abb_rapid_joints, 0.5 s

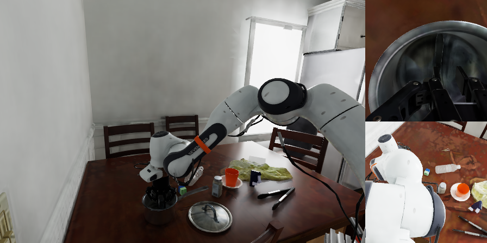R joints -23 51 33 -93 -41 135 -96, 690 41 44, 5 -10 -99, -82 -57 2, 28. Camera 182 574 601, 59 -78 -22, -79 -61 3
MoveAbsJ [-23.0,51.0,32.7,-92.6,-40.9,134.6,-95.6], vmax, fine, tool0;
g_MoveTo 27.6;

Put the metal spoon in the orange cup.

MoveAbsJ [-20.4,53.8,30.2,-90.1,-43.4,136.8,-93.3], vmax, fine, tool0;
g_MoveTo 27.5;
